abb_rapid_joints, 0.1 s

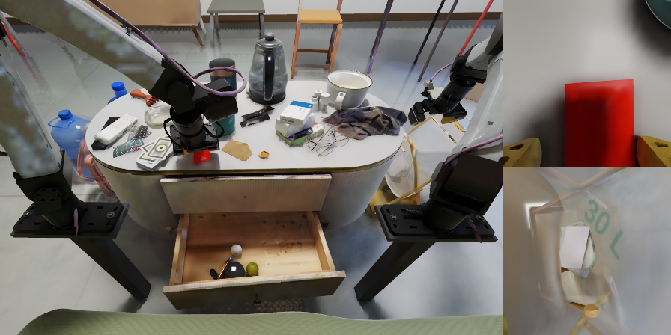R joints -30 138 96 -30 -4 -30, 447 -626 410, 29 -10 -95, -1 -99 10, 94. L joints -64 98 53 -37 -27 -74, 200 142 490, 46 9 -89, 21 -98 1, 55. Camera -276 -8 900, 71 1 -71, 1 -100 0
T_ROB_R: MoveAbsJ [-29.8,138.0,95.7,-30.1,-3.5,-29.9], vmax, fine, tool0;
T_ROB_R: g_MoveTo 94.0;
T_ROB_L: MoveAbsJ [-63.6,98.2,52.9,-37.0,-26.7,-73.8], vmax, fine, tool0;
T_ROB_L: g_MoveTo 54.6;

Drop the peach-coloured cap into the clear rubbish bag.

T_ROB_R: g_MoveTo 94.4;
T_ROB_L: MoveAbsJ [-63.7,98.5,53.2,-37.7,-26.9,-73.8], vmax, fine, tool0;
T_ROB_L: g_MoveTo 55.6;
